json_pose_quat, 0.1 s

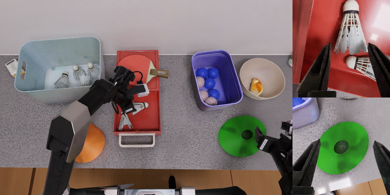R 248 -403 209, 71 -20 -67, -27 -96 0, 74. L 398 68 77, 11 -32 -94, -95 -32 0, 56. Camera 121 6 873, 36 0 -93, 0 -100 0
{"right": {"position": [0.248, -0.403, 0.209], "rotation": [0.056, 0.906, -0.125, 0.400], "gripper": 0.074}, "left": {"position": [0.398, 0.068, 0.077], "rotation": [0.099, 0.802, -0.573, 0.139], "gripper": 0.056}}

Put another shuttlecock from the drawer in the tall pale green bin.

{"left": {"position": [0.398, 0.064, 0.071], "rotation": [0.101, 0.801, -0.573, 0.140]}}
